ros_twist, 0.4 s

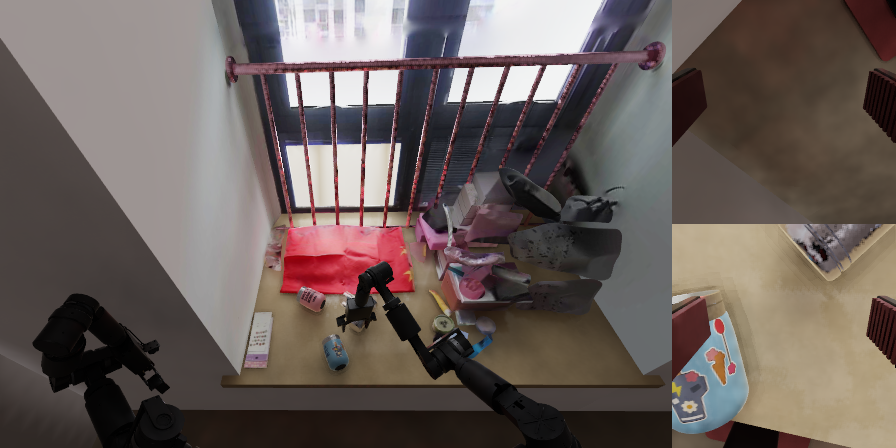R 506 -29 98, 5 9 -99, 20 -98 -8, 86. L 215 534 391, -7 -3 -100, -66 -75 7, 86. Camera -87 -1 1305, 70 3 -71, 1 -100 -3

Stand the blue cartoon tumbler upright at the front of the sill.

right_twist: {linear: {x: -0.035, y: 0.189, z: 0.020}, angular: {x: -0.19, y: -0.37, z: 0.34}}
right_gripper: {position: 0.086}
left_twist: {linear: {x: 0.000, y: 0.000, z: 0.000}, angular: {x: 0.00, y: 0.00, z: 0.00}}
left_gripper: {position: 0.086}
